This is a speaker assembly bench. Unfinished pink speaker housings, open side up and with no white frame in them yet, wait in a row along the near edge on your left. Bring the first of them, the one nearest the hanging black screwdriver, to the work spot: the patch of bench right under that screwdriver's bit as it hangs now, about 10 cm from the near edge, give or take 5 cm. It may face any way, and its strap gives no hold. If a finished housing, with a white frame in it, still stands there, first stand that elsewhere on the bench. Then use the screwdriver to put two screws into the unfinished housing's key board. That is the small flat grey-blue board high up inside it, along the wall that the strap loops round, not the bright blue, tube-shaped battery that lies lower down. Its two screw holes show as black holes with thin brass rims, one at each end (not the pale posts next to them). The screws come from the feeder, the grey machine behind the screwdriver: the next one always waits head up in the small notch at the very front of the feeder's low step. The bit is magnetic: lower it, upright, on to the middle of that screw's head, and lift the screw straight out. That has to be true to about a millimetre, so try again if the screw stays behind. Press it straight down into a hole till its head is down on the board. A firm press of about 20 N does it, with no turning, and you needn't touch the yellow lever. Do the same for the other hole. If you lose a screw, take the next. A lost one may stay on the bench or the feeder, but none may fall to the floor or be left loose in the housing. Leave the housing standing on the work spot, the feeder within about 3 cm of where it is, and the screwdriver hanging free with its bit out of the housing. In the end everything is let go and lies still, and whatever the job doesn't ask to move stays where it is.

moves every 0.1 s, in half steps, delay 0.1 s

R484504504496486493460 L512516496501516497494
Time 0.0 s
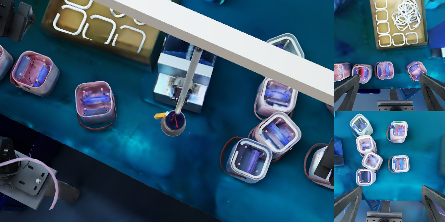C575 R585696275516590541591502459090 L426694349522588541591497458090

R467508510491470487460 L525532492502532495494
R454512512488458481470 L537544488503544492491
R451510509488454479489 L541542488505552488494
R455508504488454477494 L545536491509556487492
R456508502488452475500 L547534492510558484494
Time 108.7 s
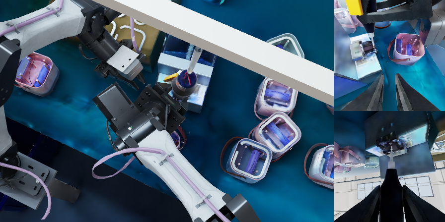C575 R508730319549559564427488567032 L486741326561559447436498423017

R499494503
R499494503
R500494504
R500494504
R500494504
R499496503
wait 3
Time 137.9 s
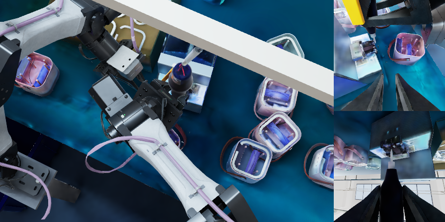C575 R507730319552564557427499568032 L486741326561559447436498423017

R500494509
R503500505
R502502504
R502502504
R502504504
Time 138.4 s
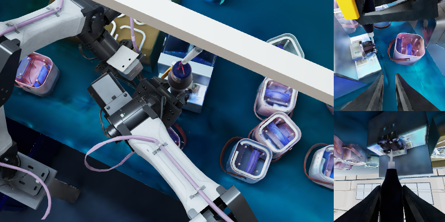C575 R507728320552563558427497568032 L486741326561559447436498423017

R501504502
R501506502
R499506503
R498508501
R498508501
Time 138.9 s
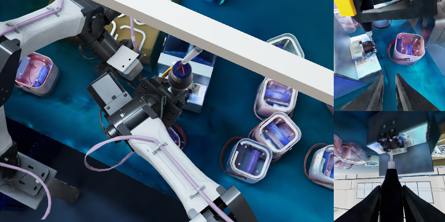C575 R507728320553562558427497568032 L486741326561559447436498423017

R500508500
R499508498
R499508498
R499508498
R499508498
R498508496
R498508496
R499508494
R499508494
R499510494
R499510494
R499512494
R499512494
R499514494
R499514494
R499516494
R501516493
R500514491
R500514491
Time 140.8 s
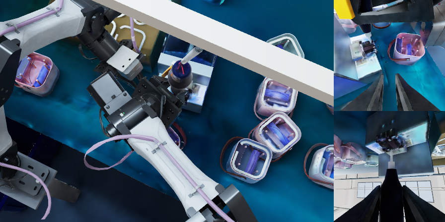C575 R507728321553561559427497569032 L486741326561559447436498423017

R500514491
R501512493
R499508494
R498504496
hold
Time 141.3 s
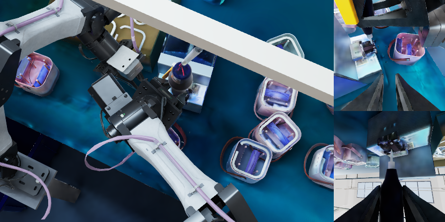C575 R508730320553561558427498569032 L486741326561559447436498423017

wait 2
R499502498
R498504496
R498504496498498501490
R499504498
R499502498
hold
R498498501
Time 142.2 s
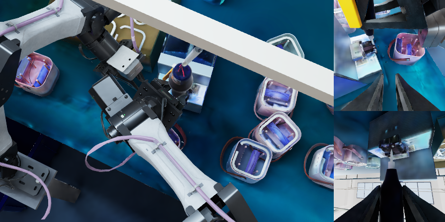C575 R508731320553562558427499569032 L486741326561559447436498423017

hold
R498500501
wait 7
R500500500
hold
hold
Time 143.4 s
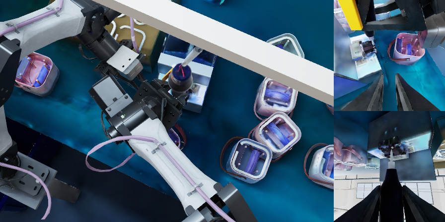C575 R507732320553562558427498568032 L486741326561559447436498423017

R500500500
hold
hold
hold
R500502500
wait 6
R500502500
hold
hold
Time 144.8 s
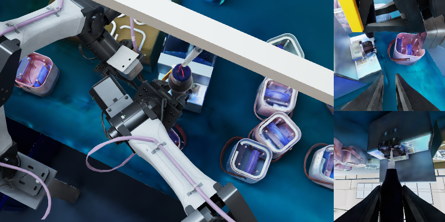C575 R507732320553562558427498568032 L486741326561559447436498423017

R500502500
hold
hold
R500502500
R500504500
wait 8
R500502500502500499490
hold
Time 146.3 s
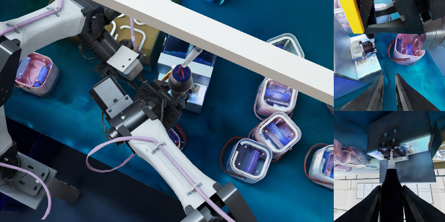C575 R507733320552562558427498568032 L486741326561559447436498423017

hold
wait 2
R499502498
R501506497
R501506497
R501506497
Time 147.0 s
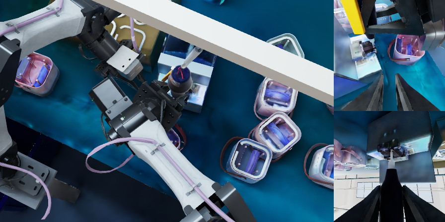C575 R507733320553561559427497568032 L486741326561559447436498423017

R502486499501498506490
R502466499504498509490
R499468498504498509490
R497468499504498507490
R498470501503498505490
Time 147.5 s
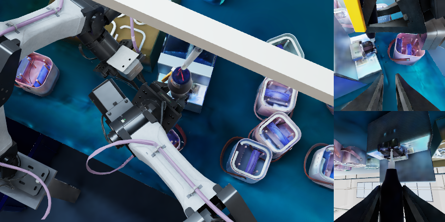C575 R507732319552561560427496568032 L486741326561559447436498423017

R500472500503498505490
R498472501503498505490
R498472501503498505490
R499474503
R499478503
R500484504
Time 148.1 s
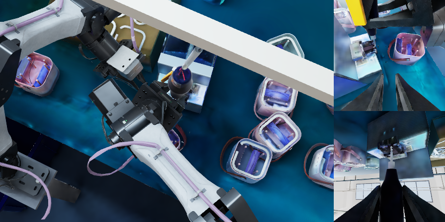C575 R507730319550562560426494567032 L486741326561559447436498423017

R500490504
R500494504
R500494504
R500496504
R500496504
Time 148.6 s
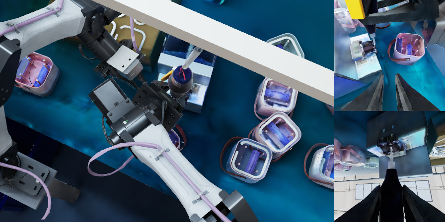C575 R507729319550562561426494567032 L486741326561559447436498423017

hold
hold
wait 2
R488510486496502502490
R463530453488506508490
R443546417479512511490
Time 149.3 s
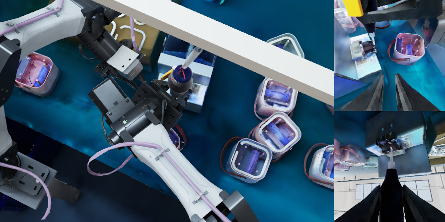C575 R506728318550562560427493568032 L486741326561559447436498423017

R443558408476514510490
R463558427478512504490
R492552453479510499490
R506544472485508496490
R508538480487506496490
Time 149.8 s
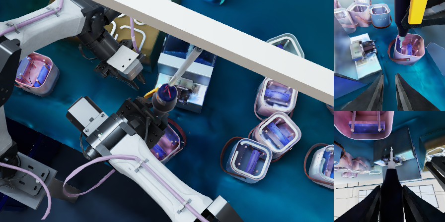C575 R498730308548568555429492570032 L486741326561559447436498423017

R505538484487504497490
R504538485487504497490
R503536487489504496490
R502528490492502497490
R503516492495500498490
